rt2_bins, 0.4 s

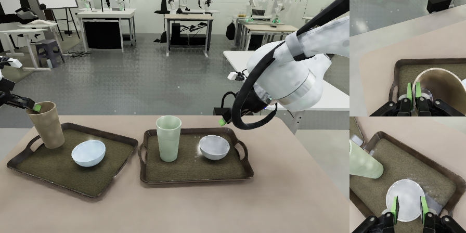R 517 -226 152, 30 49 -82, 64 -74 -21, 40. L 541 451 190, 61 -29 -74, -35 -93 7, 8. Camera -81 -25 568, 83 -2 -55, -2 -100 2

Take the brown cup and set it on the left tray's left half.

0 135 119 85 129 132 121 137 128 128 128 128 128 128 255
